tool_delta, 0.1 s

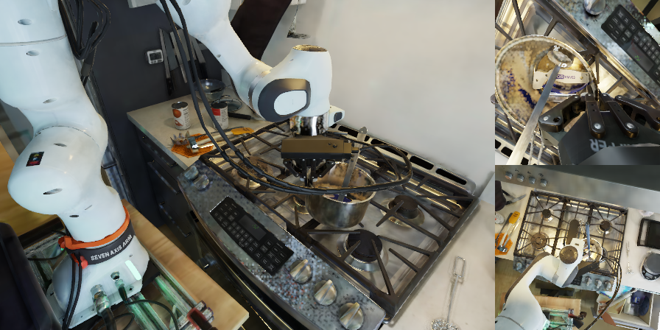R 155 478 570, 10 99 -2, -98 10 19, 9. Camera 631, -1 59 81, 100 2 0

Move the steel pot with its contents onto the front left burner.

R477531476503499498492
